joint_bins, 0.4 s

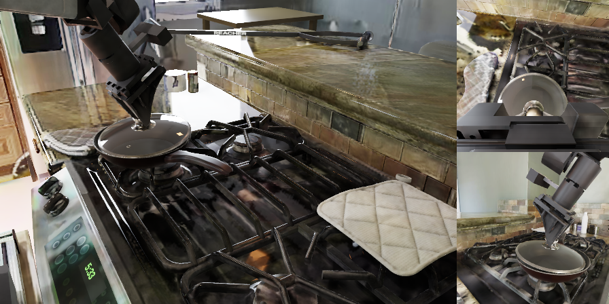R joints 34 101 89 -47 13 20, 354 213 146, 54 9 -84, 18 -98 1, 36. Camera 136 -523 445, 45 77 -45, 86 -50 0

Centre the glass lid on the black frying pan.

128 128 128 128 128 128 0
